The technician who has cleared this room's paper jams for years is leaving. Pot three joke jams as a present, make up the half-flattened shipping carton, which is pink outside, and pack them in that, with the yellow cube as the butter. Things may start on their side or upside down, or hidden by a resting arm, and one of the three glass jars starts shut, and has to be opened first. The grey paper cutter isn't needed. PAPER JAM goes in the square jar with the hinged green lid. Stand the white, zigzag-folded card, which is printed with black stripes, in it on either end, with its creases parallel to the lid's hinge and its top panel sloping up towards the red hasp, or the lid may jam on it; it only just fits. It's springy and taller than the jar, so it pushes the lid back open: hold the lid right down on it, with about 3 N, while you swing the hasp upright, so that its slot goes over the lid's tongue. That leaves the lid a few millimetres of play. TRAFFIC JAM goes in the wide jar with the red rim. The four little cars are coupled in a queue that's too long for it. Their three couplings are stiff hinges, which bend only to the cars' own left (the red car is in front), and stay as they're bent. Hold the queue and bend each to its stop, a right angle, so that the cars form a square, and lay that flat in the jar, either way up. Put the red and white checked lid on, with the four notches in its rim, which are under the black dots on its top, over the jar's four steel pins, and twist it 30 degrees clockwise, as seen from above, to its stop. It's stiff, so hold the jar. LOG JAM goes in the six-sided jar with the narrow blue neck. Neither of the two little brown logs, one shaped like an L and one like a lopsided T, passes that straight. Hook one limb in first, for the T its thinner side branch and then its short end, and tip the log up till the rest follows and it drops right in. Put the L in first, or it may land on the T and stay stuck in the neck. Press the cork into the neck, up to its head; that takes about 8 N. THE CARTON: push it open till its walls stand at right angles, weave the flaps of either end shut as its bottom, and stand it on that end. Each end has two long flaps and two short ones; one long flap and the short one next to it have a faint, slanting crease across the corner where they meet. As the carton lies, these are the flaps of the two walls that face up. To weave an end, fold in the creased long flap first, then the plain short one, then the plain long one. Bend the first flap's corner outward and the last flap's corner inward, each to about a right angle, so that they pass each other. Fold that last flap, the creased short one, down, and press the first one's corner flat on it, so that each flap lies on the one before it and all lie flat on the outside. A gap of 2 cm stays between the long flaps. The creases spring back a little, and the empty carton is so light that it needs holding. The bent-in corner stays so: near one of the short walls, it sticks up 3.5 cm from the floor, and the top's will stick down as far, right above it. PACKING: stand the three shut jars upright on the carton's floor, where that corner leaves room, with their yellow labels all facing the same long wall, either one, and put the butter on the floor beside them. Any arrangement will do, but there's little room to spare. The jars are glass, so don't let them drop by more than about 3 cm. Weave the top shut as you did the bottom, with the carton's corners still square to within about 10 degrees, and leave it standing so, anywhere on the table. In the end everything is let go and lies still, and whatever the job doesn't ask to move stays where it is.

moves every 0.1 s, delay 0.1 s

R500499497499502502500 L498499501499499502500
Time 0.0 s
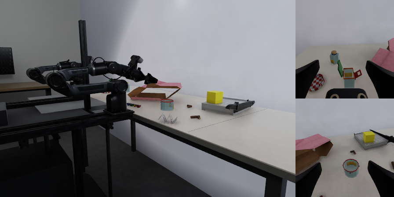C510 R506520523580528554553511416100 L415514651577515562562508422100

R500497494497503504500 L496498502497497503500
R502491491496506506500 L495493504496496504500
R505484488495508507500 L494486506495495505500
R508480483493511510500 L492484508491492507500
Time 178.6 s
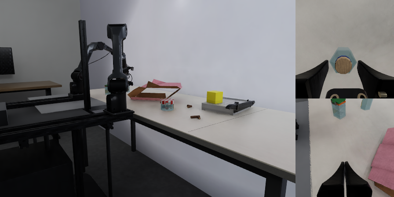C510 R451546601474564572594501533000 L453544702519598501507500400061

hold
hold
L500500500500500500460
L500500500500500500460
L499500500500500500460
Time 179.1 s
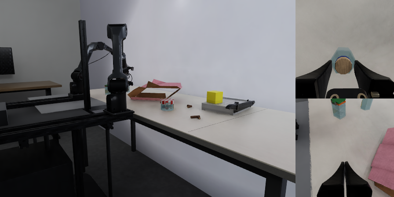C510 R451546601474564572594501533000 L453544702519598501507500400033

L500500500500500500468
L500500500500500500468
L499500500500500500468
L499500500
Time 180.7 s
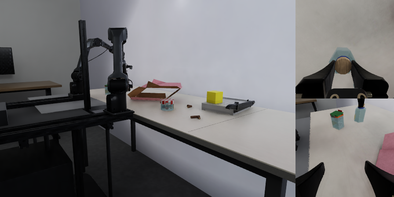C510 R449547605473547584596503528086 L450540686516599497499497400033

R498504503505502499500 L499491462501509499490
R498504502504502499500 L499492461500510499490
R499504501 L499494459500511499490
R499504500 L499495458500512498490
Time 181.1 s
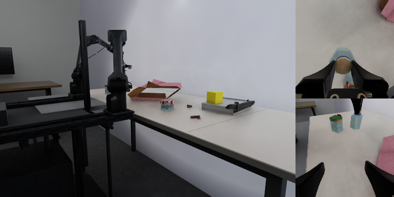C510 R449547606475542587596501527087 L449539673514599494489496401033

R499504500 L500496457500512498490
R499505499 L502495471500508498490
R499505499 L502496471500509498490
R499505499 L501497466500511498490
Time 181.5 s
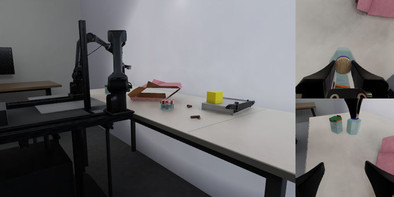C510 R449547606476541588596501526087 L448539661513599493478496403033

R499505499 L500498459500513498490
R499504499 L501497469500510498490
R499503499 L501497469500510497490
R500502499 L501498465500512497490
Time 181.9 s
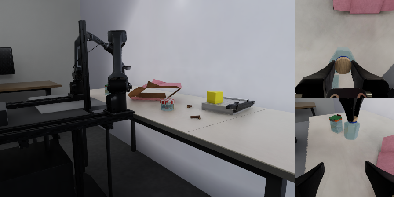C510 R449548606476542588596501526087 L447539650512599491466496406033

L500499458500515497490
L500499455500516497490
L500498455500517497490
L501498460499515497490
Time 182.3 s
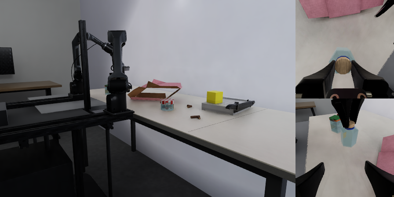C510 R449548606476542588596501527087 L446540636512599490449497414033

L501497464499514497490
L500497469499513497490
L500496472500511497490
L501496477500509497490
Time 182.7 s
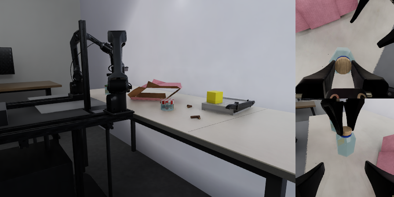C510 R449548606476542587596501527087 L445540625511599488437498423033

L502496485499506497490
L502500491499504497490
L503503493499503498490
L503505492499503498490
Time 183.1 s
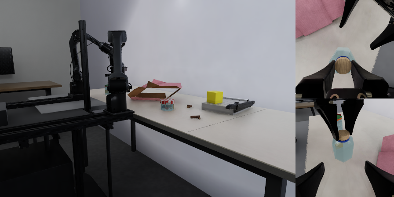C510 R449548606476542587596501526087 L445541622512598487433499426033

L503505492499502498490
L503504494
L503505496
L503507497
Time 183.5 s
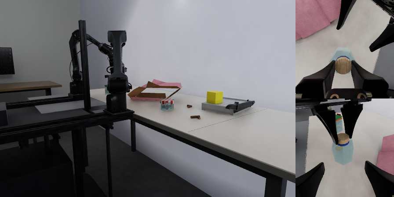C510 R449548606476542587596501526087 L445543620513598487431500427033

L502507497
L502505497
L502502497
L501502497
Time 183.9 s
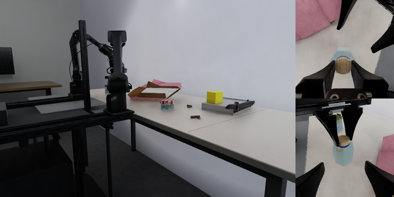C510 R449548606476542587596501526087 L446544620514598487432500427033

L501502497
L501502497
L501502497
L501502497
L501502498
L500501498
hold
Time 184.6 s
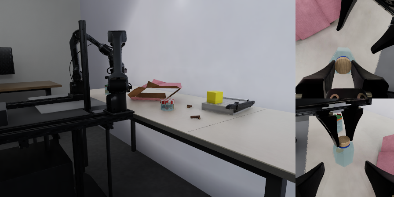C510 R449548606476542587596501526087 L446544620514598487431500427033

hold
R498502506
R497504511
R495507521
R493508527
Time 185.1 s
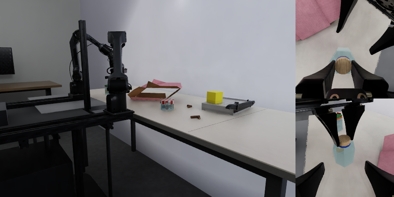C510 R448550608476542587596501527087 L446544620514598487431500427033

R495507521
R495507518
R496506518
R496506518
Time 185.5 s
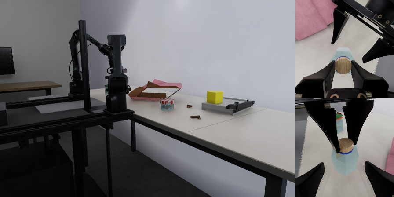C510 R446552615475542587596501527087 L446544620514598486431500427033

R498505514
R498504512
R498503511
R498503511
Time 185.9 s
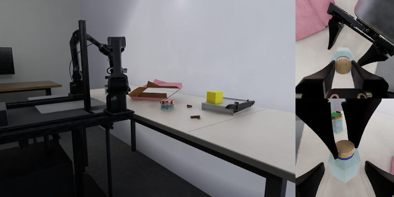C510 R445554618476542587596501527087 L446544620514598486431500427033

R498502509
R498502509
R498502509
R498501509
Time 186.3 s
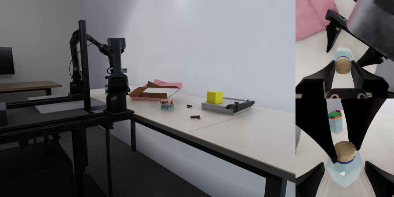C510 R445556621476542587596501527087 L446544620514598486431500427033

R499500506
R500499504
R500499503
R500499503
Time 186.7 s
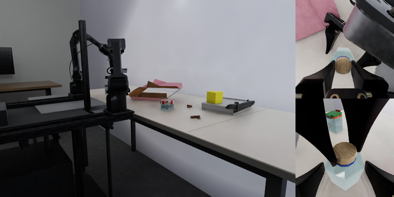C510 R444556622476542587596501527087 L446544620514598486431500427033

R500499503
R500499503
R500499503
R500499503
R500498502
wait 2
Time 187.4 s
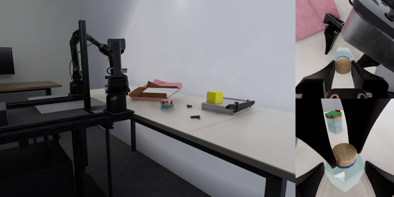C510 R444556622476542587596500527087 L446544620514598486431500427033

hold
hold
R500499501500499500460
R500499501500499500460
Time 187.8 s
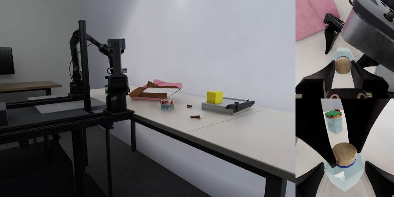C510 R444556622476543587596500527072 L446544620514598486431500427033

R499499500500500500460
R500499500501500500460
R500499500501500500460
R500499500500499500460
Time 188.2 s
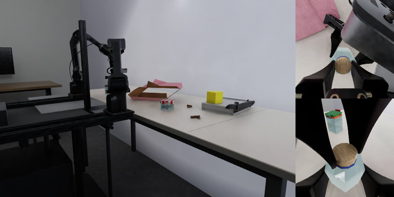C510 R444556622476543587596501527058 L446544620514598486431500427033

hold
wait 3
R500501499 L500498500
R500503499 L500496500
R500505498 L500494500
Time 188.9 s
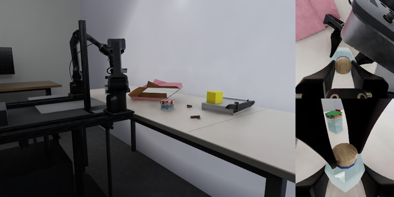C510 R444556622475543587596501527058 L446544620514598486431500427033

R500507497 L501491500
R501507497 L501489500
R501506497 L501487501
R502507497 L502486501
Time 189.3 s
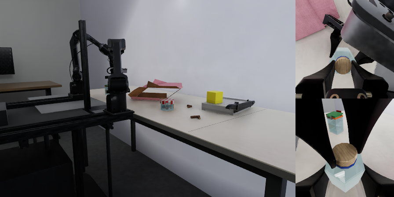C510 R444556622474541587596500528058 L446544620513598486431499428033

R502507497 L503484500
R503508497 L503483500
R503508497 L504481500
R504508497 L504480500
